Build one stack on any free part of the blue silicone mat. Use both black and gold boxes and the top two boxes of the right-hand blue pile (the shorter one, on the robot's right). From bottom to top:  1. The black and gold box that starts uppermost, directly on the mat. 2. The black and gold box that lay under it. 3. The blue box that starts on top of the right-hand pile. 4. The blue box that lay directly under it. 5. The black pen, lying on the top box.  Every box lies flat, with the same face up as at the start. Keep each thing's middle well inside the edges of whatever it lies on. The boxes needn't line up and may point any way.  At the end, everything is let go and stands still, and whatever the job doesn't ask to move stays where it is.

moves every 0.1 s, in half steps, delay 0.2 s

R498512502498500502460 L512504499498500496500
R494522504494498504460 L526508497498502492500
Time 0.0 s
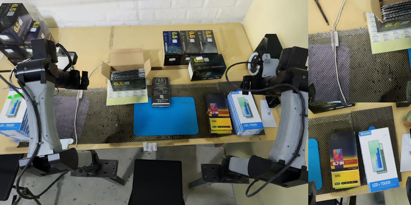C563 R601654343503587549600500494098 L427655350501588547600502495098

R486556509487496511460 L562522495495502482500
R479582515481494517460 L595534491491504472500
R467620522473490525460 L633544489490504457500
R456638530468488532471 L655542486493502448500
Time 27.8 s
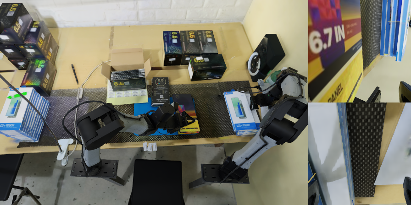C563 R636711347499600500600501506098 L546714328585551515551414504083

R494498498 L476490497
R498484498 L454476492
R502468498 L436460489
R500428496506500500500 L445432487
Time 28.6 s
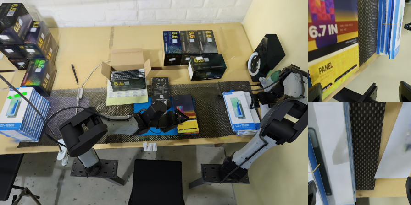C563 R635703348498600502600502506098 L537704328585550518550414505083

R413374478564498503500 L623434492501500488500
R438418493548498504500 L653454494499496486500
R460450504536500506500 L660472504497490488500
R485468517526502503500 L655480516497486486500
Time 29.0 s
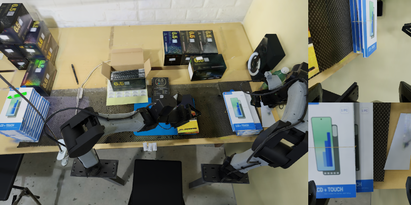C563 R621682341496595530600501508098 L559692327589543514543410500083

R495476518520502501500 L651480522499486484500
R503474520518502497500 L625496524499488488500
R505474518518502495500 L603510523498488492500
R505474516518502495500 L569512517498490496500
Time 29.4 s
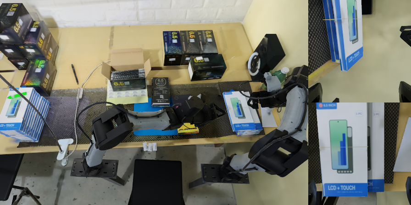C563 R619682341493594532600504508098 L581692329591538516538408501083

R505474516518502495500 L547510512498492496500
R505478514514502495500 L526502505498494498500
R505484510510502497500 L516496501498494498500
R506494506 L510494498498494498500
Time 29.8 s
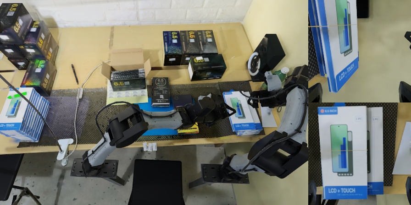C563 R619679342495592538600502508098 L589695331591536518537407501083

R504498502 L510492498498494498500
L510492498
L510492498
L508494496
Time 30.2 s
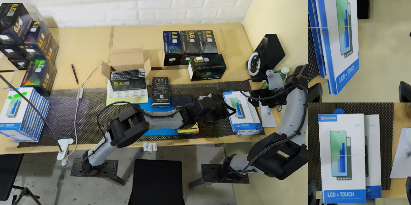C563 R619679343496592540600501507098 L589695332591536519537407502083

L504500498
L500506502
L500506504
L500504502
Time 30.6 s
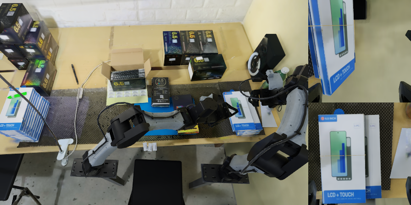C563 R619679343496592540600501507098 L591694331591535520535407503083

hold
hold
hold
L502508502500500502515
L504518504500500502515
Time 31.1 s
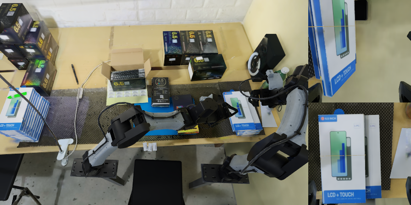C563 R619679343496592540600501507098 L591694331591535520536407503086

L512542507500502502508
L515566511
L521578513
L525576513502504496500
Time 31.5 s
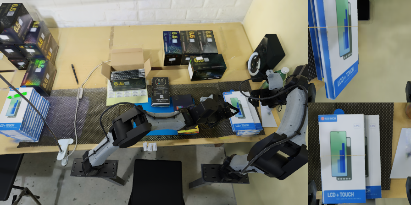C563 R619679343496592540600501507098 L592702332590539520539408504097

L533550514504504492500
L539526514505506488500
L543498512505506486500
L546482510505506486500
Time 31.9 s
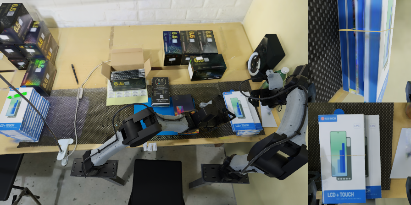C563 R619679343496592540600501507098 L597716333589541519541409505097

L544478508504504490500
L542484506504504494500
L536500504
L530514503
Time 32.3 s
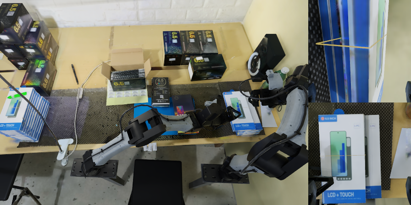C563 R619679343496592540600501507098 L604711336592534520534406503097

L522524501498504506500
L518526499498504508500
L510502495498504506500
L504478494498504506500
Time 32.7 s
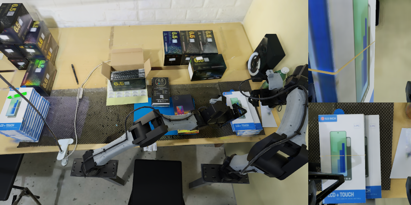C563 R619679343496592540600501507098 L609711338592534520534406503097

L498478492500504504500
L498482492
L498484492
L498480492
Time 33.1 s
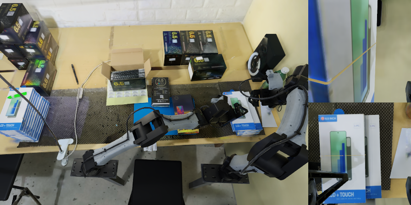C563 R619679343496592540600501507098 L609711338591536520536407503097

L500478492
L500478492
L500478492
L500476492
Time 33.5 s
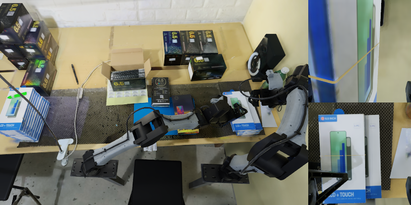C563 R619679343496592540600501507098 L609712338591537520537407504097

L500476492
L500476494
L500478496
L500480498
L500490498
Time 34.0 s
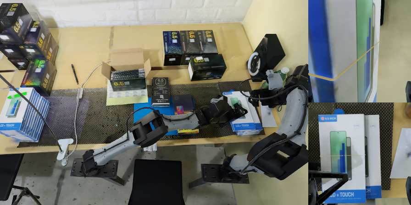C563 R619679343496592540600501507098 L609710337591536520537407503097

hold
L498510498
L498510498
L498510498
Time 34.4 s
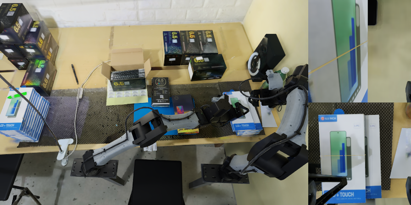C563 R619679343496592540600501507098 L609708337591536520536407502097

L500506500
L500504500
L500504500
hold
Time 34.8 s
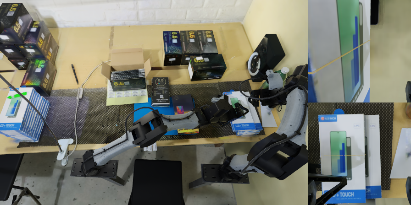C563 R619679343496592540600501507098 L609709337591536519536407502097

L500504502
hold
R500500500500500500460 L500502500500500500460
R500500500500500500460 L498500500500500500460
R500500500500500500460 L496498500500500500460
R500500500500500500460 L496492500500500500460
R500500500500500500460 L496482500500500498460
